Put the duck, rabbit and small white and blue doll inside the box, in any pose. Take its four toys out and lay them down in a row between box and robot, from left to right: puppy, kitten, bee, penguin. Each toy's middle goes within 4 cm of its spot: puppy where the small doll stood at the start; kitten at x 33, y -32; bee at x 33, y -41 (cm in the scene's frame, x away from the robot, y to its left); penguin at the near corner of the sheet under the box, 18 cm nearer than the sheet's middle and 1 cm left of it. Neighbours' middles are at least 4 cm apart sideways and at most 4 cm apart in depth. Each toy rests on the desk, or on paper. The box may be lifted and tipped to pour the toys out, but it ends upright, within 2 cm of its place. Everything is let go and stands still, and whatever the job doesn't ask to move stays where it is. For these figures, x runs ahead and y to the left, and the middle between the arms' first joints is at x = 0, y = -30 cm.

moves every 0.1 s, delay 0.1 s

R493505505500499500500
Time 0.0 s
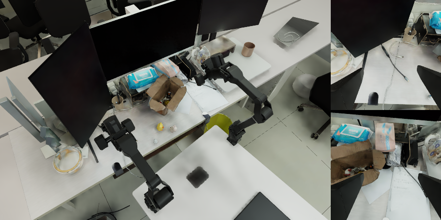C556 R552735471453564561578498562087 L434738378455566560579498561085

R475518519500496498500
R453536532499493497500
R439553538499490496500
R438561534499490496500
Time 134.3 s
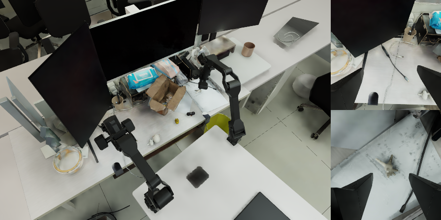C556 R562794500484599501512501599057 L434739378455566560579498561085

hold
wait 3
R501506500
R501512499
R501516499
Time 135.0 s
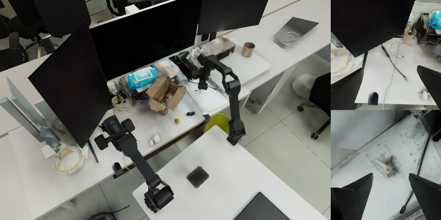C556 R562796500484599501512501599057 L434739378455566560579498561085

R501514500
R500514499
R499515499
R498515500
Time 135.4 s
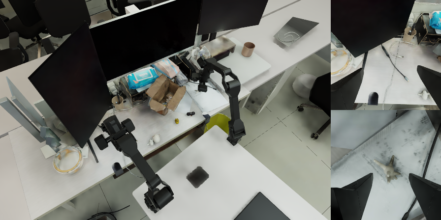C556 R562801500484599501512501599057 L434739378455566560579498561085

R497514500
R498511500
R499509499
R499507499
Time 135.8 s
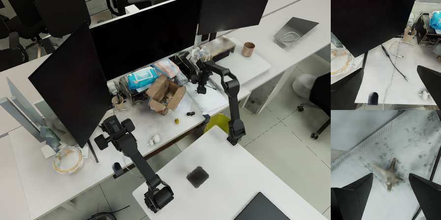C556 R561806500484599501512501599057 L434739378455566560579498561085

R499505500
R499503500500500499495
R501501500500500499495
R500499500500500500490
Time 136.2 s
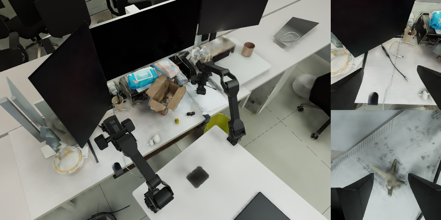C556 R561808500485599501512501599049 L434739378455566560579498561085

R500500500500500500490
R500500500501500500490
R500500499500500500490
R500500499500500500490
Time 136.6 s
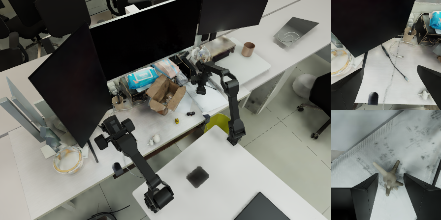C556 R561808500484599501512500599032 L434739378455566560579498561085

R500500500500500500490
R501501500500500500490
R500500500500500500490
R500501500500500500490
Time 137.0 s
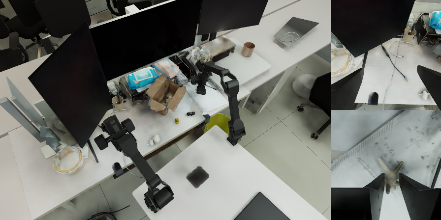C556 R561808500484599502512500599020 L434739378455566560579498561085

R500500500500500500495
R500501499500500500491
R500501499499500500495
R500500500500500500495
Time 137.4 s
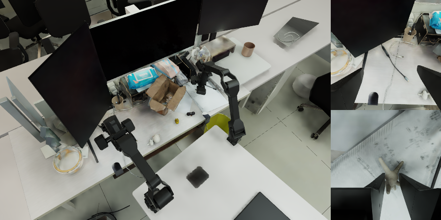C556 R561808500484599502512500599019 L434739378455566560579498561085

R500490498503502502495
R501480494506505504505
R500473489509507507500
R501470486512509509500
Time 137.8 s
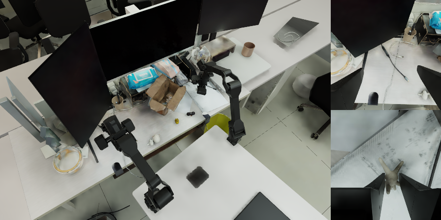C556 R561803498481598507516496599019 L434739378455566560579498561085

R502469478512509510500
R502468472512509510500
R502467467511508511500
R503467464511507511500
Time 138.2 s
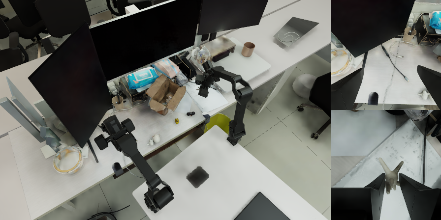C556 R562789487470591528532481593019 L434739378455566560579498561085

R504467461510506510500
R504468461509506509500
R502481476505504505500
R500493492502502502500
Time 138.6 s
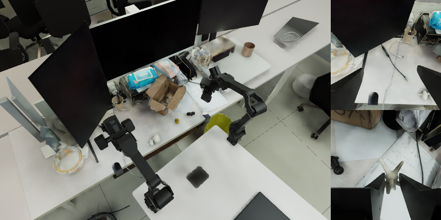C556 R564779474463584540541476588019 L434739378455566560579498561085

hold
R500498500
R500498501
R500498501
R500498501
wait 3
R498500499
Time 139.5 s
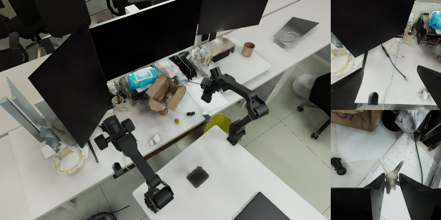C556 R564778473463583542542475587019 L434739378455566560579498561085

R491502497498500501500
R482505494497501503500
R474507491495503504500
R467510485494503504500
R461511480493504505500
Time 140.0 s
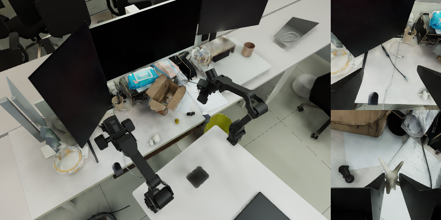C556 R556780471460583539545481587019 L434739378455566560579498561085

R457513475491504505500
R454515470490505505500
R453515465490505506500
R454515460490505505500
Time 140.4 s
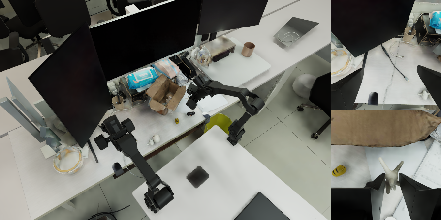C556 R538785460456584532551494586019 L434739378455566560579498561085

R457516455490505505500
R459516451490506504500
R464516450490506504500
R470515451491505503500
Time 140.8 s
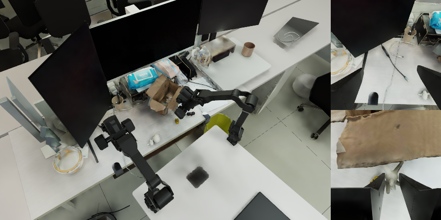C556 R521791442453585524557509582019 L434739378455566560579498561085

R475514454492504503500
R480512460493504502500
R486510466494504502500
R491507474496503501500
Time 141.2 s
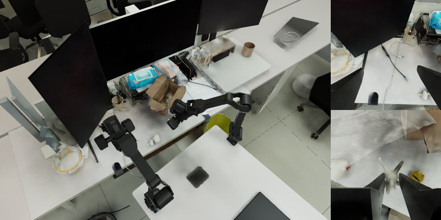C556 R511796425451585518561519577019 L434739378455566560579498561085

R495505484497502501500
R498503494
hold
hold
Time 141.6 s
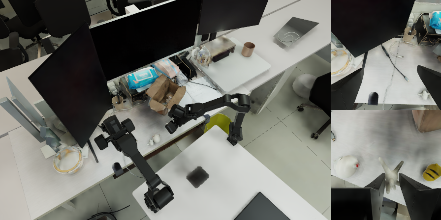C556 R509797419450585516562523575019 L434739378455566560579498561085

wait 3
R496504500499499496500
R492508501499499492500
R489509501499500491500
R489508501499500492500
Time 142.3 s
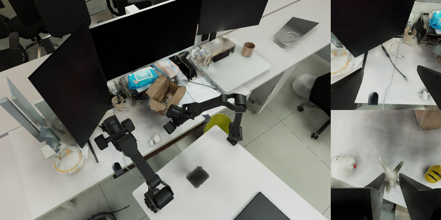C556 R507800420456588515564519575019 L434739378455566560579498561085

R491510500499500491500
R492511501498500489500
R493510501498500490500
R495509501499500491500
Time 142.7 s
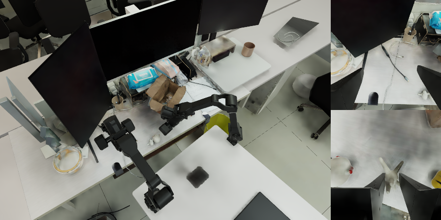C556 R504804420468594513566512575019 L434739378455566560579498561085

R497509500499500492500
R498506500499500495500
R498503500
R499501500500500501520
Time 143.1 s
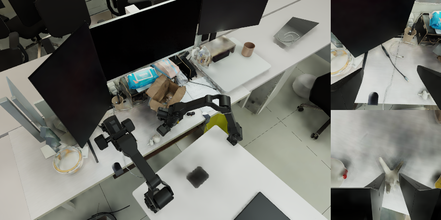C556 R503807420477597512566507575019 L434739378455566560579498561085

R499500500500500501520
R500500500500500500513
hold
hold
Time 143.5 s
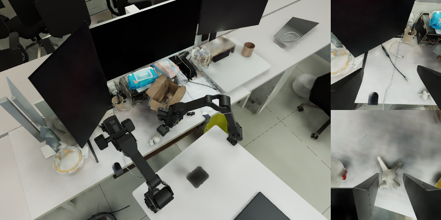C556 R503807420477597512566507575038 L434739378455566560579498561085

hold
hold
R501484499
R504469498
R508459497
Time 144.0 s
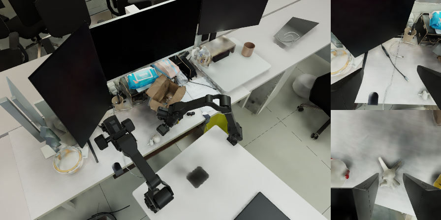C556 R503804420477597512566507575038 L434739378455566560579498561085

R514461496
R524460494
R533459491
R537459491
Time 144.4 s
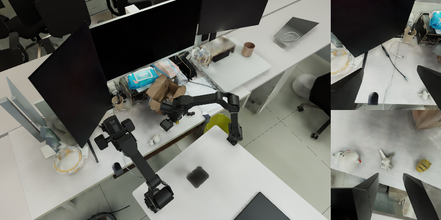C556 R512785417477597511566507575038 L434739378455566560579498561085

R538460491
R523476495
R508492498
hold
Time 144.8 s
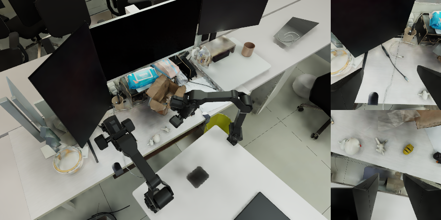C556 R521775415477597511566507575038 L434739378455566560579498561085

hold
hold
hold
hold
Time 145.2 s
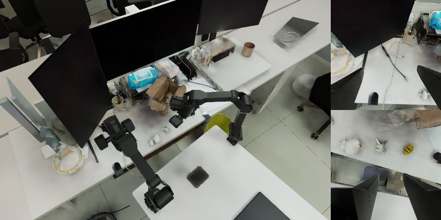C556 R521775415477597511566507575038 L434739378455566560579498561085

hold
hold
hold
hold
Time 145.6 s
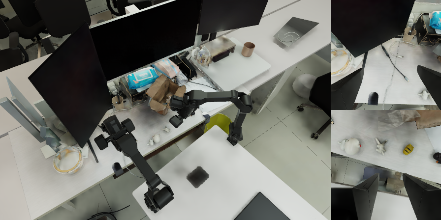C556 R521775415477597512566507575038 L434739378455566560579498561085

hold
hold
hold
hold
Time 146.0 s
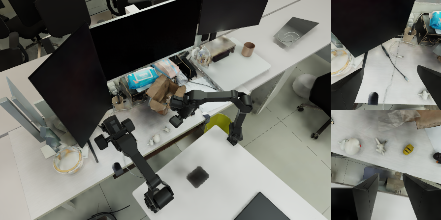C556 R521775415477597512566507575038 L434739378455566560579498561085

done
